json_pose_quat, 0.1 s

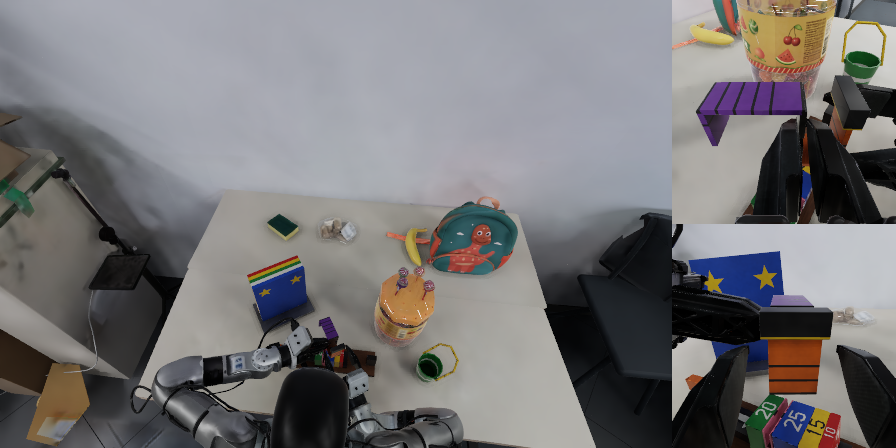R 234 -39 141, 88 45 14, 47 -88 -11, 52. L 254 -7 153, 46 -84 -29, -87 -48 1, 4. Camera -78 -38 1030, 64 3 -77, 8 -100 3
{"right": {"position": [0.234, -0.039, 0.141], "rotation": [0.219, -0.643, -0.118, -0.724], "gripper": 0.052}, "left": {"position": [0.254, -0.007, 0.153], "rotation": [0.308, 0.693, -0.403, 0.512], "gripper": 0.004}}

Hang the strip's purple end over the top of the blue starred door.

{"right": {"position": [0.234, -0.035, 0.126], "rotation": [0.215, -0.673, -0.126, -0.697], "gripper": 0.053}, "left": {"gripper": 0.000}}
